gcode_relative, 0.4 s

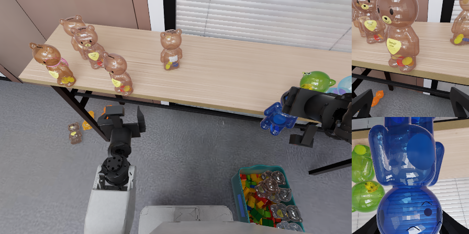R 430 -277 925, 70 -12 -70, 23 97 5, 62. L 454 226 824, 97 10 -21, 9 -99 -4, 89. Base. Camera 159 58 1321, 48 0 -88, 0 -100 0

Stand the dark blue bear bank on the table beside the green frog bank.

T1 G91 G1 X103.1 Y-9.1 Z13.4 A-6.1 B-10.8 C7.0 S50.7
T2 G91 G1 X33.6 Y15.3 Z33.5 A-1.7 B-6.5 C3.3 S88.8
